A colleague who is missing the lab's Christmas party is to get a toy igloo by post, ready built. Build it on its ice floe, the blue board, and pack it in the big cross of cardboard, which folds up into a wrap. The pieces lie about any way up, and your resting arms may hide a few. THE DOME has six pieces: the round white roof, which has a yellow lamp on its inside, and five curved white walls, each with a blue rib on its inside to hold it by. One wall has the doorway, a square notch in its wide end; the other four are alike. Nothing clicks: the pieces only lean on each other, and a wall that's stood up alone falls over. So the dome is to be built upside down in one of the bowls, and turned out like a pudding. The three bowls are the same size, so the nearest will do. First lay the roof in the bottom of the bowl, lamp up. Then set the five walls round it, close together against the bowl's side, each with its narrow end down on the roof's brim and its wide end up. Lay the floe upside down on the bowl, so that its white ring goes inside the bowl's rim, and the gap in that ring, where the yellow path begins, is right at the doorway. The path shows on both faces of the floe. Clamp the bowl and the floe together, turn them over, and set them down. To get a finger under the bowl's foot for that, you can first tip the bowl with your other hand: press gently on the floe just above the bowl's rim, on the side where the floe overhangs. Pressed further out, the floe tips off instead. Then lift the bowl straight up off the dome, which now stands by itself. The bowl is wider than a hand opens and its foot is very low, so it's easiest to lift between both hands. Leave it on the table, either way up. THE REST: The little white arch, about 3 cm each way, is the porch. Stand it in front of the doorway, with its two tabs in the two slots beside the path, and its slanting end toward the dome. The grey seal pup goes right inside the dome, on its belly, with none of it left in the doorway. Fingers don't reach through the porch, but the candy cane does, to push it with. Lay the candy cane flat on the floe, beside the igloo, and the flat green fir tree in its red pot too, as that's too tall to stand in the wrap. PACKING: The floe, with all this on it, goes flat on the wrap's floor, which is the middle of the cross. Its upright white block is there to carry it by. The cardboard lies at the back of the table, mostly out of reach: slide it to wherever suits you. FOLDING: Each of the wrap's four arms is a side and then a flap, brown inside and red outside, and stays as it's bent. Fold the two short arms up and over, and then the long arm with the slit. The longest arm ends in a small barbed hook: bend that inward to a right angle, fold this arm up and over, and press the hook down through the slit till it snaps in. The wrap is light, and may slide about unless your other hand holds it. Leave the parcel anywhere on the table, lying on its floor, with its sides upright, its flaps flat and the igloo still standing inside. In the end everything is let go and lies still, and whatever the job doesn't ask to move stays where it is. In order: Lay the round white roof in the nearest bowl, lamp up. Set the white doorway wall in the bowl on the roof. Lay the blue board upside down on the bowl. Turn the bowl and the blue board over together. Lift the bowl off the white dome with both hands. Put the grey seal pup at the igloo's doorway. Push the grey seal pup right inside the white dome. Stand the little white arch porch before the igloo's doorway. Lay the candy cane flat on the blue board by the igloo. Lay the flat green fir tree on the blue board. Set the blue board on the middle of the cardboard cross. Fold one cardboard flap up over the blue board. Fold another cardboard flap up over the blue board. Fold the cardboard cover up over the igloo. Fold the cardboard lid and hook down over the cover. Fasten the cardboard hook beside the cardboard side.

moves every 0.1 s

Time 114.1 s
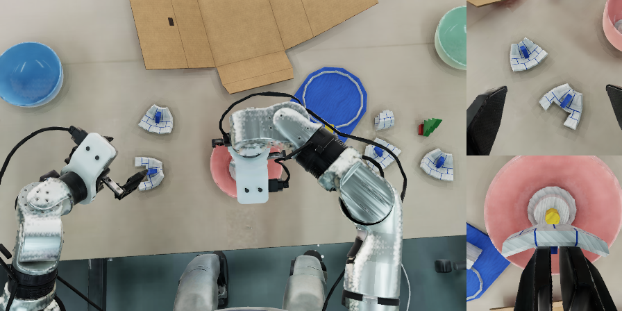C577 R513684291501600499400501495008e548632267 L463675291552564557574501433081e433659227

hold
hold
R499503493498500500494
R500506485495500500494
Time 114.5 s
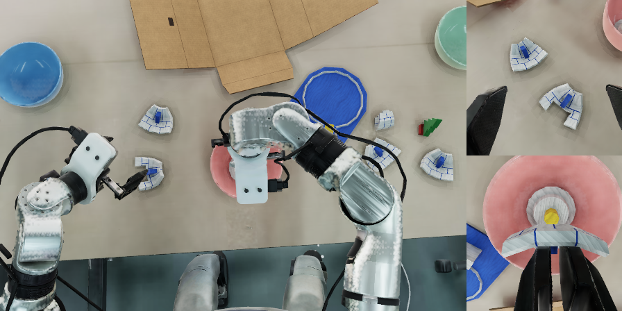C577 R513684290501600499400501494008e548632267 L463675291552564557574501433081e433659227

R500509479493500500494
R501510477493501500494e507494498
R500511477493501500494e505493498
R501513478493500500494
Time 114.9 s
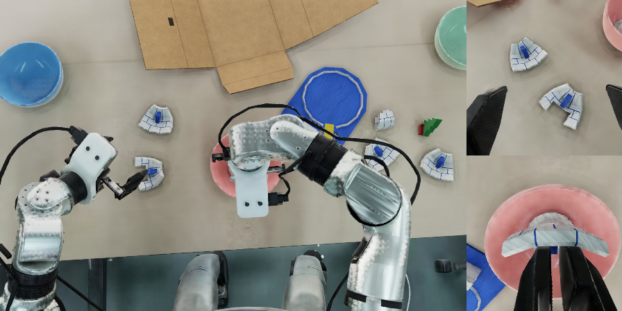C577 R513687284502600493400502493008e550631267 L463675291552564557574501433081e433659227

R500517484495501501494
R500517491497501501494
R502515496
R503513499502501499494
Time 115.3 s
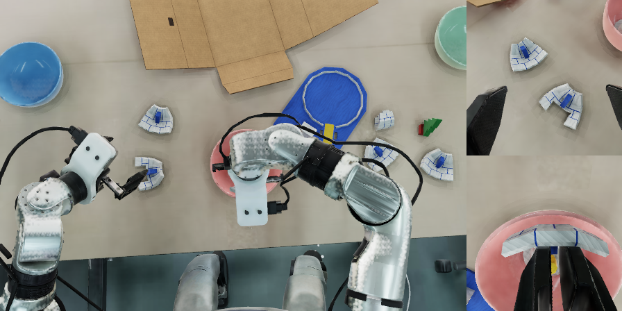C577 R513692281501600490400500494008e551633267 L463675291552564557574501433081e433659227

R502512500504500499494
R502511500505500499494e501498500
R502511501505501499494e502498499
R503510502507501499494
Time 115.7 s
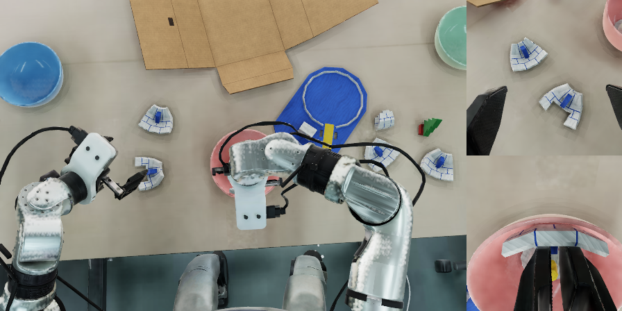C577 R513695281501600496400500494008e551633267 L463675291552564557574501433081e433659227

R502509503510501500494
R503506502507500500494
R502504501503500500494
R502503500
